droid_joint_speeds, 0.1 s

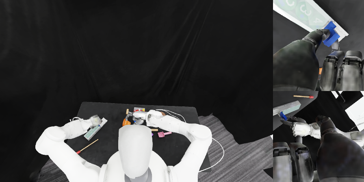R joints 93 -40 -15 95 -62 -1 13, 409 53 216, -37 73 -57, -89 -46 0, 52, tips -40 -63 204, -38 -126 202, -19 -75 100, -1 -79 94, 18 -86 82. L joints 121 -53 -72 88 -122 -27 -2, 481 346 64, 34 18 -92, 76 -63 16, 11, tips -40 84 194, -40 105 194, -27 76 99, -7 78 93, 13 87 85. Camera -89 -5 1209, 64 0 -77, 1 -100 0

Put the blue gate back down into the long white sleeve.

[0.00, 0.00, 0.00, 0.00, 0.00, 0.00, 0.00, 0.44, 0.000, 0.000, 0.000, 0.000, 0.000, 0.000, 0.000, 0.000, 0.000, 0.000, 0.000, 0.000, 0.000, 0.000, 0.000, -0.07, 0.03, 0.02, -0.04, 0.00, -0.03, -0.03, 1.00, 0.000, 0.000, 0.000, 0.000, 0.000, 0.000, 0.000, 0.000, 0.000, 0.000, 0.000, 0.000, 0.000, 0.000, 0.000]
